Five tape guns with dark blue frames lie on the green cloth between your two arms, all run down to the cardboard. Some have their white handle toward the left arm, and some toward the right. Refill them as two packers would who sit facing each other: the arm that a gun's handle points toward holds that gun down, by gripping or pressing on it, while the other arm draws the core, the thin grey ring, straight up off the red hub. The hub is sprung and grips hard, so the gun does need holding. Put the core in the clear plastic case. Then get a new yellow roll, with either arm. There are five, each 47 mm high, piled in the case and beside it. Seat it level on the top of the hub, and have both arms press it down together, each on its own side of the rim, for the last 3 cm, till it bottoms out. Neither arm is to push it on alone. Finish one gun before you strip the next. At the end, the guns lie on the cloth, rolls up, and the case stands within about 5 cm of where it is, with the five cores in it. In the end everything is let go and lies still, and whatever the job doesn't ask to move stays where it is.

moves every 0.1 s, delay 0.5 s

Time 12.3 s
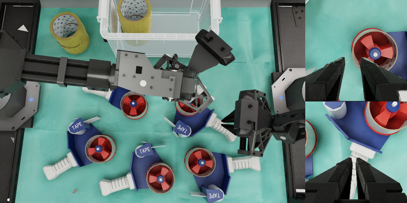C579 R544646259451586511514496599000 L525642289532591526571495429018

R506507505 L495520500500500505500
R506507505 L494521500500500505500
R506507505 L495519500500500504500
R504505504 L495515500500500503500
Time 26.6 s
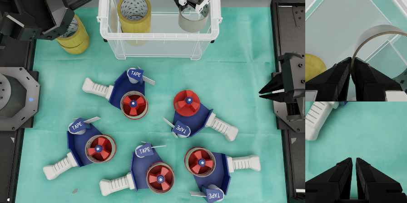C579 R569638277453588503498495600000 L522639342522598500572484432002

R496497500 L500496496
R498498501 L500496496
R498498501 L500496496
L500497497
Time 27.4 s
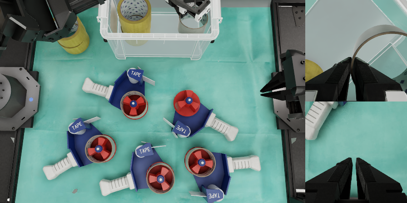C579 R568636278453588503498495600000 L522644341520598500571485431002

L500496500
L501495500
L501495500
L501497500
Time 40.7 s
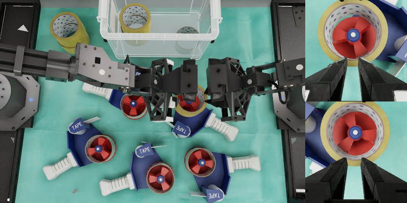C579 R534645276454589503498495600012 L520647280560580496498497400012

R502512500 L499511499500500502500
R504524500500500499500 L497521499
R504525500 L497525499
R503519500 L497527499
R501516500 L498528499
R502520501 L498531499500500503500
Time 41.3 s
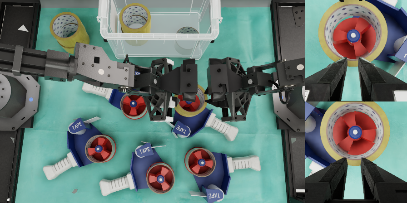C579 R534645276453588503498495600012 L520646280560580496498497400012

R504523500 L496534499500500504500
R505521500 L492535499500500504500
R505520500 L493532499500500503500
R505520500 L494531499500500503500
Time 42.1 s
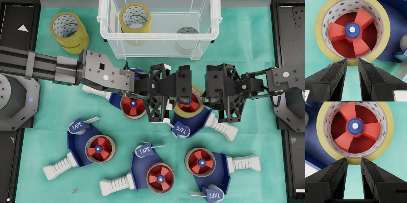C579 R535655277453588503498495600012 L519657280561579496498497400012

R500503500 L498510499500500504500
R496496500500500498500 L501498499500500504500
R497488500 L502488499500500504500
R497479500 L503478499
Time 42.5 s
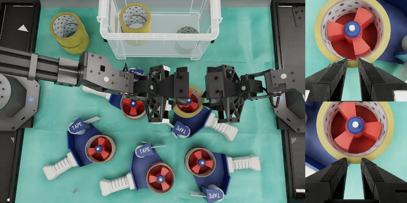C579 R535657277451587503498495600012 L519658280562578496498497400012

R496481500 L504480499
R495487500 L506484499
R495494500 L505492499
R495495500 L505495499
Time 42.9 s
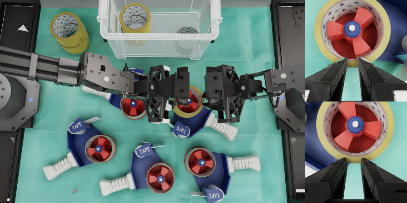C579 R535657277453588503498496600012 L519658280561579496498497400012

R495495500 L505495499
R495495500 L505494499
R496496500 L503496499
R498498500 L502498499
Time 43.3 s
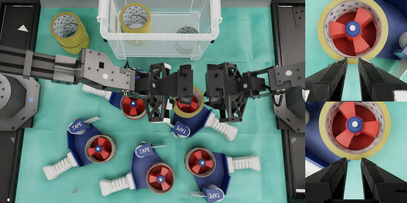C579 R536653277454589503498496600012 L518654280558581496498497400012

L501499499
L501499499
hold
hold
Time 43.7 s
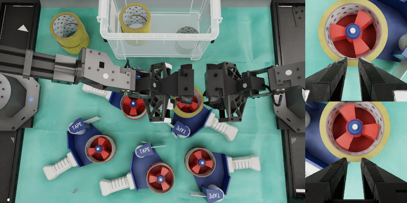C579 R535652277454589503498496600012 L519654280559581496498497400012

hold
R507497490500498500500 L505497487500499501500
R513494479500497500500 L510495476500498502500
R523495458500493499500 L517495452500497504500
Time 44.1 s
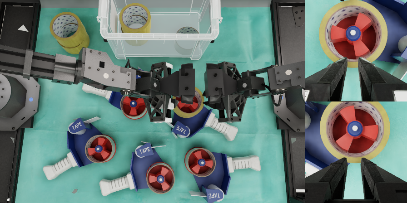C579 R534652277453588503498495600012 L519653280559580496499497400012

R533500443500490498500 L522499435501496505500
R536502438501488498494 L524502427502495506500
R536503439501488498494 L523503427502496506500
R534506443502488498492 L522504433502495506505
R532507445503489498500 L522503438502495505505
R529507451503490498500 L519504445502495505500
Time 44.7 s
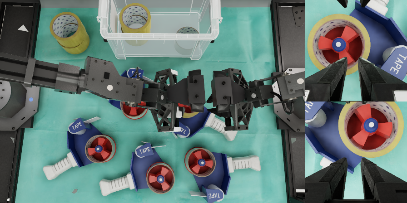C579 R538649268452588501495497600012 L524648271559581499505495400012

R526507456503491498500 L517504449502496504500
R520510466502493499500 L514509459501496503500
R517515472501494500500 L511514466501497503500
R510520484501496500500 L506519480501498502500
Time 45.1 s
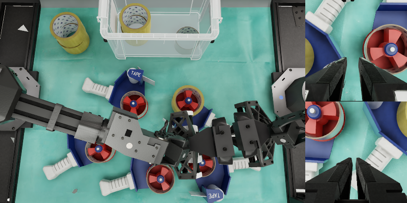C579 R549648247452588494484498599000 L533646247555583503513495401015

R505522491501497500500 L502522491
R504518499 L500517497
R505513503503499499500 L499511499
R505509504503499499500 L498509500
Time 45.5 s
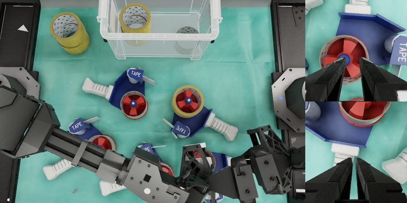C579 R558650232454588491475497597000 L540647230552585506519495402016

R506509504503499499500 L498509500
R505508504503499498500 L497509500
R506508504503499498500 L497509500
R505507503 L497509500
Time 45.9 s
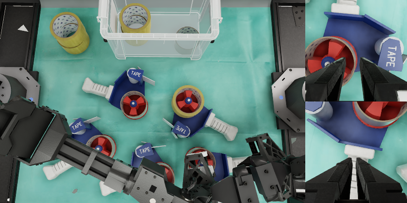C579 R558653228453587489473498596000 L541650227552585507521495402016

R503504502 L498507499
R501502501 L498504499
L499502499
hold
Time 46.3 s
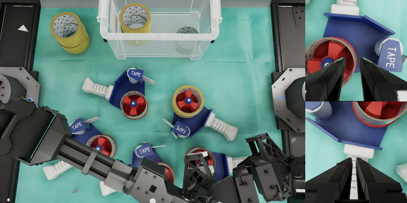C579 R559654228453588490473497596000 L541650227552585507521495402016

hold
hold
hold
R501510501 L499514500500500501500
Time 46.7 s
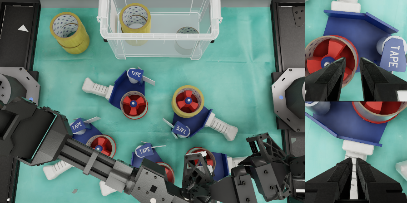C579 R560655229454588491472496596000 L541652227551586508520497402016

R502521503501500499500 L497528499501500502500
R502521502 L497533499
R501516501 L498530499
R500509500 L499523499
R499505499499499501500 L500518500
R500504500 L499514501
R502506503 L498513501
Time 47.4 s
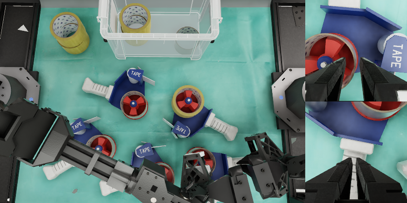C579 R560659230455589491473495596000 L540658227550586508520497402016

R504507506 L498509502500499501483
R505509507 L498508502500500501483
R505509508 L499505502500500501494
R505509508 L498506501
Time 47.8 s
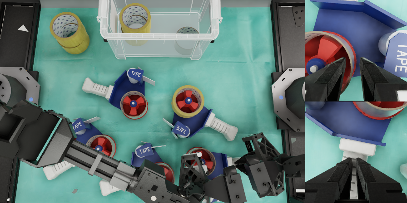C579 R560662229454588491472495596000 L540664226551586508520497402016

R506510508 L501499499
R506510508 L503493498500500500500
R505509508502501498500 L504487498
R505509508502501498500 L504481497
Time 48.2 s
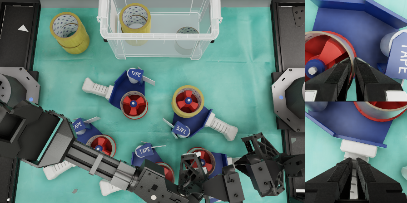C579 R560662229452587489471497596000 L540666226551586508520497402003

R506510508502501497500 L505469497
R506510508502501497500 L505457497498500497498
R506510508502502497500 L506453497498500496498
R506510508503502497500 L506453498498501495498
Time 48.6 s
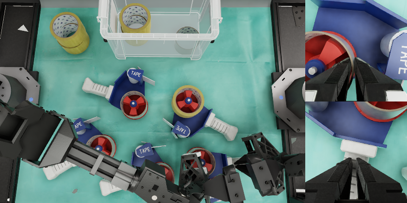C579 R560662229452587488471497596000 L540666226550586509521498402003

R506510509503502497500 L505446499498500495498
R506510508503501497500 L506437500498500495498
R503499505502501498500 L505432513498495495498
R500489500502501498500 L502436525498491496498
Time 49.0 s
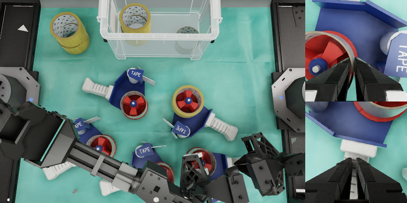C579 R559662229452587487470498596000 L540662226548588509521499402003

R499482499501502498500 L501439542498485496498
R497475497 L502438559498480496498
R497474499498503501500 L500437574498476496498
R498476502498503501500 L498438582498474496498
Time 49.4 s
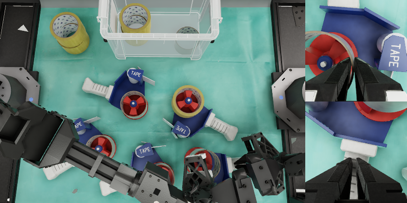C579 R560662229452587487470497595000 L540653226547588510521499402002

R498478504498502502500 L495442584498474496498
R499479505498502502500 L492447585499474497498
R500481508 L490453585499475496498
R501483511499502500500 L489456585499475495498
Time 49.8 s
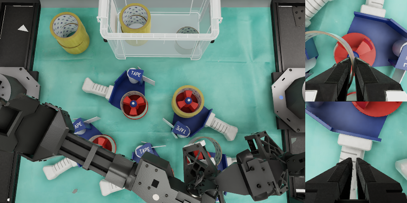C579 R561658230455589491471495596000 L539641238544588517537499407002

R501484512 L488461587499476495498
R501485513499503500500 L486468589499476496498
R501484512499503501500 L484474589499477496498
R502485512 L483474589500478495498
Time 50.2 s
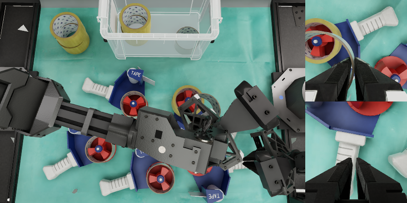C579 R562653232454588492473495596000 L537628265537588528563499422002

R501484512499502501500 L483482588500479495498
R500483511499503501500 L483491587500480496498
R500484510499503501500 L483500581500481496498
R499484509 L484508574501481497498
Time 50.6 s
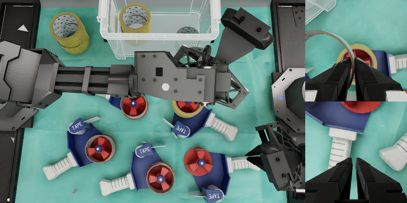C579 R562648236454589492474495597000 L533621293529588537582497443002

R499484509499502501500 L485524566501478496498
R499483510 L485538561502476495498
R499484508 L488543550502480494499
R498486506499502501500 L489541541503484496499
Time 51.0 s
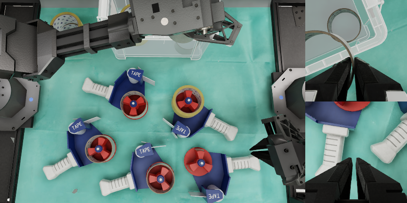C579 R563643240454588493476495597000 L528619322522588543593494464002

R497489502 L493529525502491497499
R496492500 L496521514502496499499
R495493499 L497511508
R495493498 L497504507
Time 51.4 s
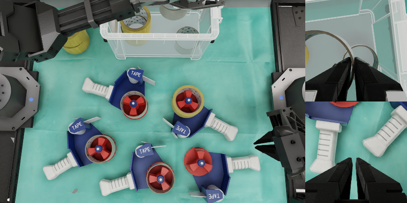C579 R565640244454589494478495597000 L524628343516586548599488490002

R495493498 L497500506
R495494498 L497498506
R496495499 L497499506
R497496499 L497499506
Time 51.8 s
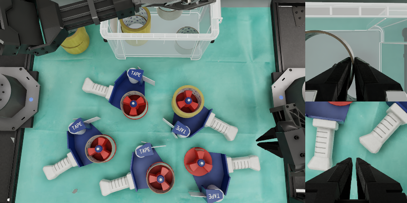C579 R565638246454589495479495598000 L522638350514585551599484499002

R499498499 L497499505
L498499505
L498499503
L499498502
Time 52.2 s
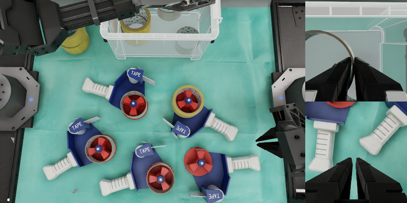C579 R564637245454588494479495598000 L522639350514585551599484499002

hold
hold
hold
L501519499
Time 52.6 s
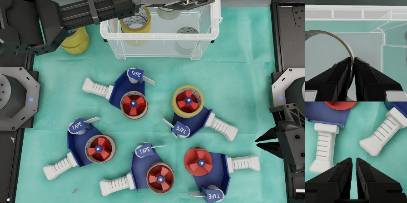C579 R564637245453588494479496598000 L522639351513585552599485500002

L500539498499501501499
L500553497
L499557497
L499546498
L499535498
L500519498
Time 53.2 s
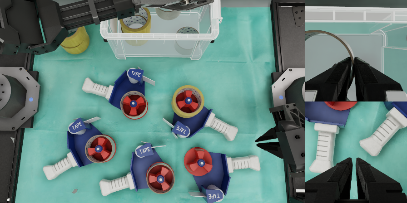C579 R564637245453588494479496598000 L522642352513585552599484500002

L499511498
L499505498500501501520
L499504498500500501520
L499504498500500501514
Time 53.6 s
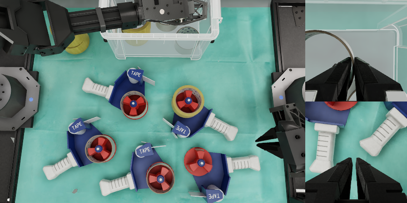C579 R564637245453588494479496598000 L522658352513585551599485500002

L499504498
L500502497
L500503497
L500502498
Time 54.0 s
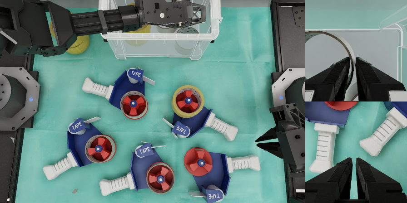C579 R564637245453588494479496598000 L521661352513585551599485499012

L502481499500501499500
L504460499501501498500
L504441499501500497500
L506426500501500495500
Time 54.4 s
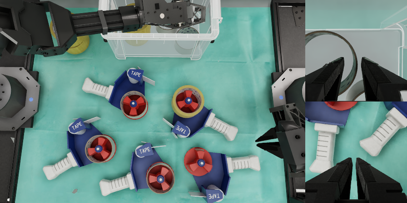C579 R564637245453588494479496598000 L521662352513585551599485500020

L490433496498500497500
L474445490496501500500
L456458487493501503506
L444468486491500506506
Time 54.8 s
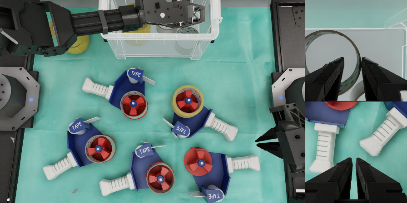C579 R564637245453588494479496598000 L520659352510586551599488500020

L450481490492499505500
L461492493494499503500
L478503497497499501500
L490509499
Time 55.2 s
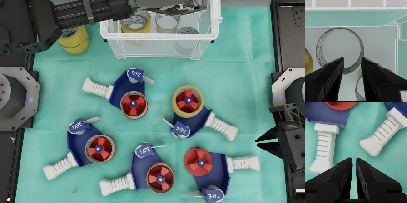C579 R564637245453588494479496598000 L515643349509587548600490499021

L498504501
hold
L500495502
L500494501
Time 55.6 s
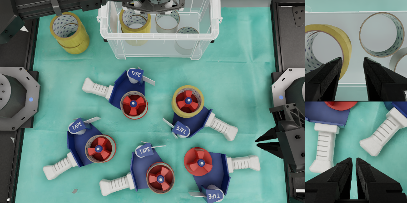C579 R564637245453588494479496598000 L500640345502592540600498500025

L500494502
L499494501
L499495501
L500496502
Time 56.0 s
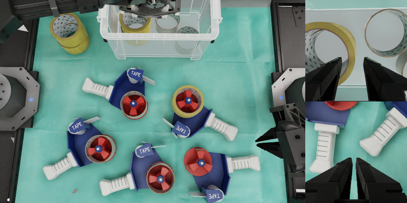C579 R564637245453588494479496598000 L498643344502592539600498500025

hold
hold
hold
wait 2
L499512499
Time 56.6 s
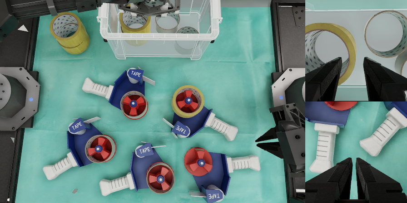C579 R564637245453588494479496598000 L498642344502592540600497501025

L498524500499500501500
L497532499
L497535500
L497535501
L497531501
L497522501500500503474
L496517500500501503474
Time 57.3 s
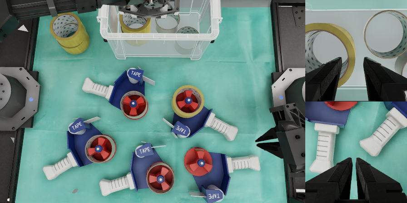C579 R564637245453588494479496598000 L498644344504592539600496501025

L497514500499501503486
L497513499499501503494
L496513499499500503495
L496513499499500503495
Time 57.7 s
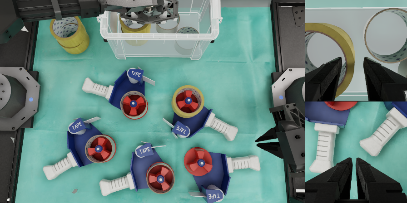C579 R564637245453588494479496598000 L498651344504592539600495501020

L499495499499501502495
L501477499500502501495
L508454492500512501495
L518434486500522501495
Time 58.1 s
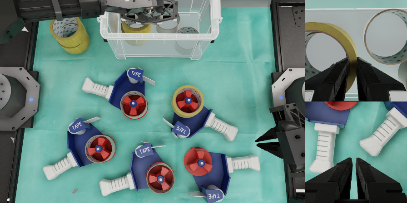C579 R564637245453588494479496598000 L498651345505592540600495501006

L523423481500530501495
L523423478501535501495
L522434471501532501495
L520444466501527500495
L519462449501523499495
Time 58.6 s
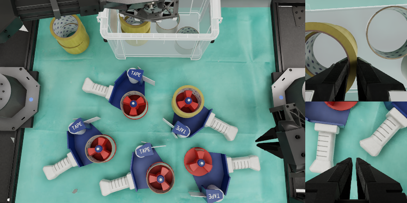C579 R564637245453588494479496598000 L498645344503592538600499492006

L519474435500522499495
L522483423501523498495
L523489418501525498495
L523499418501525498495
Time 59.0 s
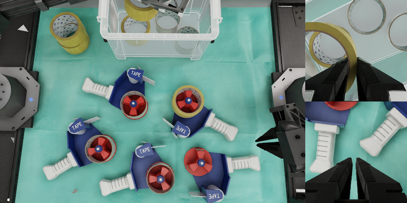C579 R564637245453588494479496598000 L504624337512593535590505456006

L521509419500525499495
L521516421499526499495
L521521422498527500495
L522526422498527500495
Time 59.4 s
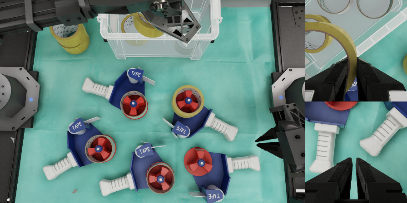C579 R564637245453588494479496598000 L511619317519593531575506435006

L523526421497528499495
L523524419497528498495
L523521419497529497495
L522523419497529498495
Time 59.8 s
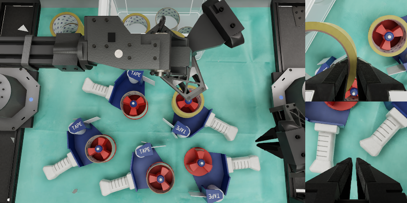C579 R564637245453588494479496598000 L518620290529593523553504415006

L521523418496529497495
L519522421496528497495
L517520425496527497495
L513520439497521498495
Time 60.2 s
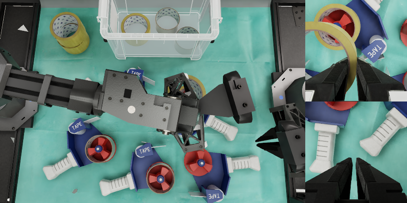C579 R564637245453588494479496598000 L525630264534593510523502403006

L510521452497516498495
L506519471498509498495
L504516484498505498495
L503507491498502498495
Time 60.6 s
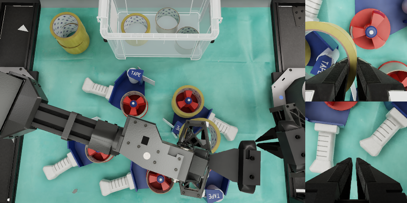C579 R564637245453588494479496598000 L531639239536593495489499401006

L500506493
L499503494
L499502494
L499501494
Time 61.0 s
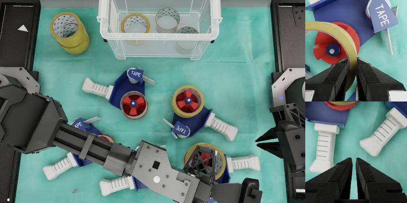C579 R564637245453588494479496598000 L534647226535593488473498404006

L499501494
L499501494
L499501496
L499501496
